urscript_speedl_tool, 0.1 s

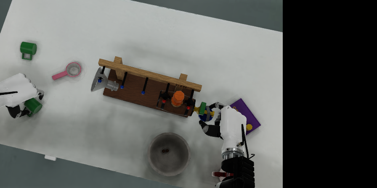R 183 938 170, -75 46 47, 50 -6 86, 38, tips -57 129 163, -65 187 181, -59 123 127, -78 125 114, -99 131 105. L -328 973 209, 16 96 -23, 63 8 77, 47, tips 5 112 197, 4 191 200, 20 129 150, 41 136 144, 62 141 138. Camera 1002, 0 97 24, 100 0 0

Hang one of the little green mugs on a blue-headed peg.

speedl(in_tool([0.000, 0.000, 0.000, 0.00, 0.00, 0.00]), a=5) # right
rq_move(255) # right
set_thumb([0.000, 0.000, 0.000]) # right
set_index([0.000, 0.000, 0.000]) # right
set_middle([0.000, 0.000, 0.000]) # right
set_ring([0.000, 0.000, 0.000]) # right
set_little([0.000, 0.000, 0.000]) # right
speedl(in_tool([0.012, 0.009, -0.024, -0.04, 0.05, 0.01]), a=5) # left
rq_move(38) # left
set_thumb([0.000, 0.000, 0.000]) # left
set_index([0.000, 0.000, 0.000]) # left
set_middle([0.000, 0.000, 0.000]) # left
set_ring([0.000, 0.000, 0.000]) # left
set_little([0.000, 0.000, 0.000]) # left
